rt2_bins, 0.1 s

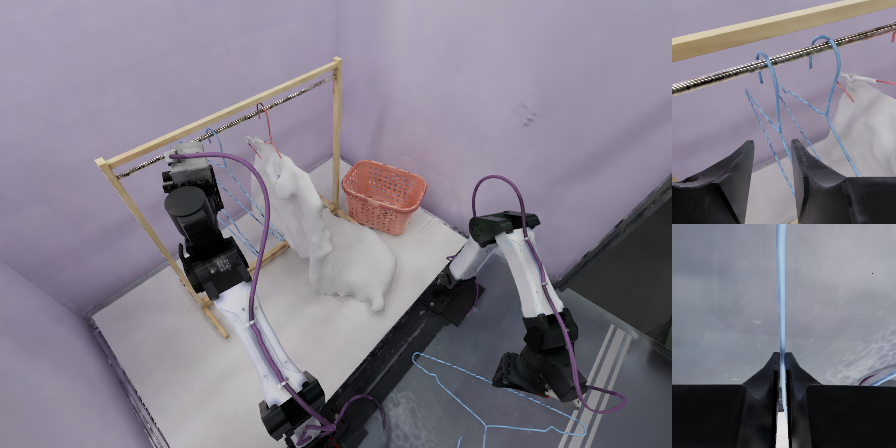R -252 -108 102, -17 15 -97, -27 94 19, 3. L 444 180 537, 91 -42 9, -41 -91 -7, 31. Camera -105 333 990, 44 -46 -77, -72 -70 0

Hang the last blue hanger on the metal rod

0 137 136 129 133 132 121 255 119 128 126 128 132 126 164
